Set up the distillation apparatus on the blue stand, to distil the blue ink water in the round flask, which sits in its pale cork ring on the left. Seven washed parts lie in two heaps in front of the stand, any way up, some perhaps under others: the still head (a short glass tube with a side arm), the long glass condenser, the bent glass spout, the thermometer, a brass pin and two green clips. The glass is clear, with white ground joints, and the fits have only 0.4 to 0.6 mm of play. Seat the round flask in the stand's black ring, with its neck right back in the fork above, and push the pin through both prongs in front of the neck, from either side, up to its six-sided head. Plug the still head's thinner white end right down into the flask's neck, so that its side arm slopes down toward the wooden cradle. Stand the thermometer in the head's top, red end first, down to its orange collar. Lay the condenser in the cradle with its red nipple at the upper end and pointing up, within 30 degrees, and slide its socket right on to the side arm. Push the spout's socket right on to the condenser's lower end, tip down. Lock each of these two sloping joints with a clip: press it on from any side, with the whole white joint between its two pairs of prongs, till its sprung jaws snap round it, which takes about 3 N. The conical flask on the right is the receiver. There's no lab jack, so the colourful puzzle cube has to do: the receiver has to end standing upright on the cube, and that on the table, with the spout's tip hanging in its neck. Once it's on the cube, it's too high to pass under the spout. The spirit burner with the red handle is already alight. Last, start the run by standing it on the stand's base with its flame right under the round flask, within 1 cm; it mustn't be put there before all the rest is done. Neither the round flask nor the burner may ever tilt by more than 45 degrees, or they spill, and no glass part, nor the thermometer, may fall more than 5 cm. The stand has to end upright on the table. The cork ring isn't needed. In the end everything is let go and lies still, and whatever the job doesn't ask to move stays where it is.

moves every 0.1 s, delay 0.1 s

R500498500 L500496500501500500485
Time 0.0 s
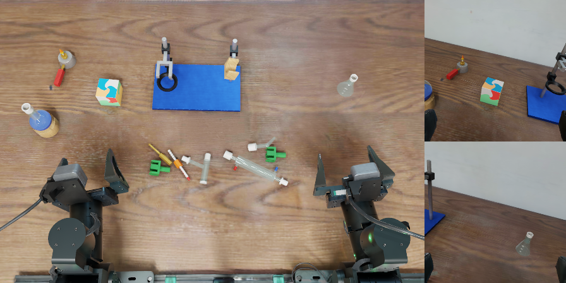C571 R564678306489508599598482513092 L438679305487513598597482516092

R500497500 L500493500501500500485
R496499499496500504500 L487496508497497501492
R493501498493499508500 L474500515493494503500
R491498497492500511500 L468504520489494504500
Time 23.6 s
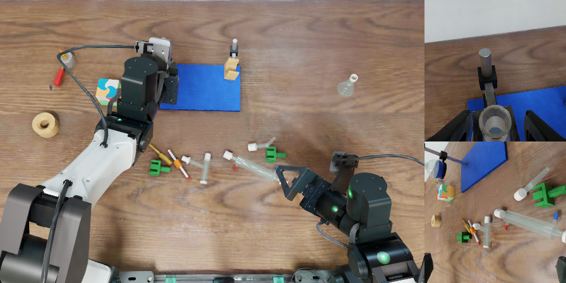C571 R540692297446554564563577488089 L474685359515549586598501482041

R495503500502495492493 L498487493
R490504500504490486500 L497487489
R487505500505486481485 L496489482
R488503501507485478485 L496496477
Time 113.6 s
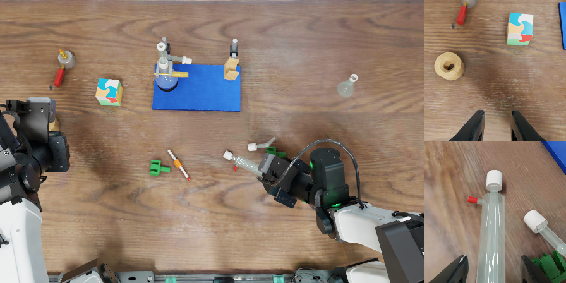C571 R529719307437562547545480587040 L423680315498577563600502501022

R500503498
R501502499
R500502499
R501501499
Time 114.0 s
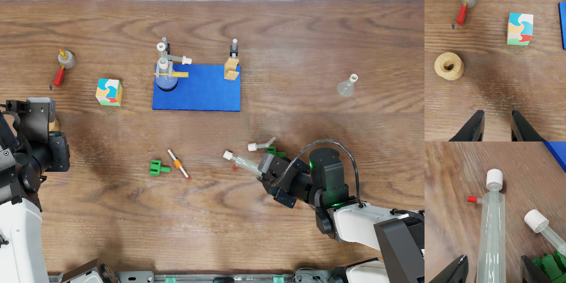C571 R529719307437562546545480587040 L423680315498577563600502501022

R501501499
hold
R499503500
R498506501
R499506501
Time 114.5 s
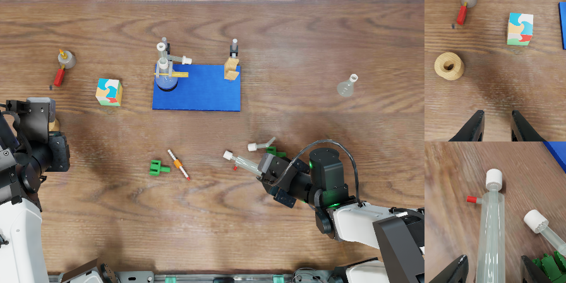C571 R529719307437562547545480587040 L423680315498577563600502501022

R499507500
R498506502
R498506501
R498507501499500499500
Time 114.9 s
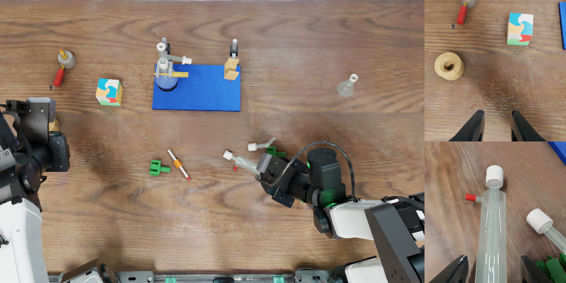C571 R529722308437563546545481587040 L423680315498577563600502501022

R498506501
R498506502
R499503502
hold
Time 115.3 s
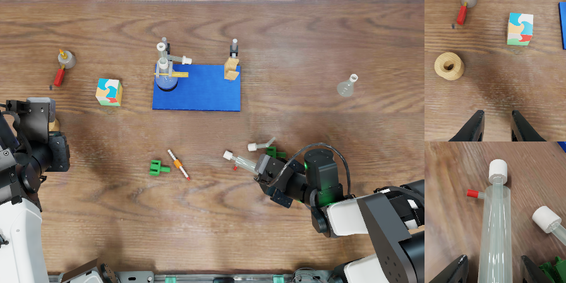C571 R528724308437563546544480587040 L423680315498577563600502501022

hold
hold
R500501501500500499461
R500501501500500499461
